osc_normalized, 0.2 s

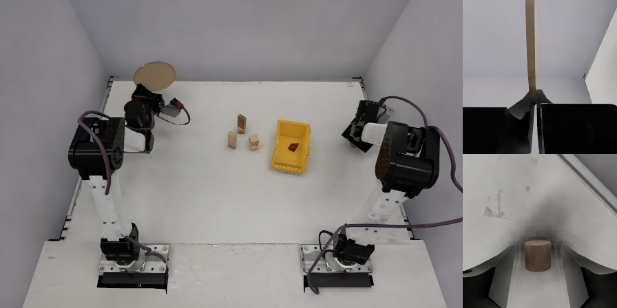R 421 -465 24, 47 -49 -73, -72 -69 1, 56. L 562 340 159, 100 -1 -2, -2 0 -100, 5. Camera -115 15 870, 49 0 -87, 0 -100 0

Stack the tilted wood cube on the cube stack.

[0.002, 0.000, 0.003, 0.000, -0.001, 0.000, -0.22, 0.000, 0.000, 0.000, 0.000, 0.000, 0.000, 1.00]
